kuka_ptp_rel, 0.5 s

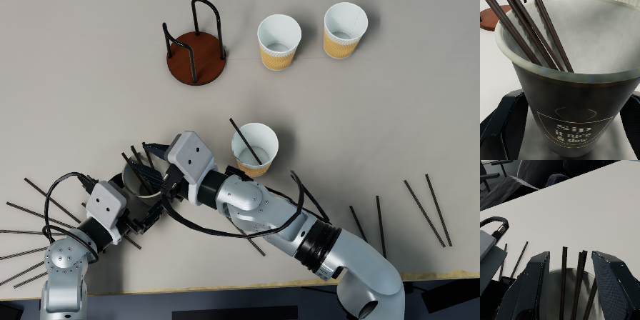R joints -60 -26 57 9 62 14 3, 342 121 132, 44 88 -18, 87 -47 -14, 28. L joints -11 21 3 2 -10 10 -43, 328 124 41, 74 -63 -26, -65 -76 1, 61. Camera 65 -18 939, 32 0 -95, 1 -100 0

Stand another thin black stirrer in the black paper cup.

R: PTP_REL {A1 -4.36, A2 -4.54, A3 -2.75, A4 -1.00, A5 5.35, A6 7.43, A7 0.25}
R: GRIP(32.7)
L: GRIP(58.1)
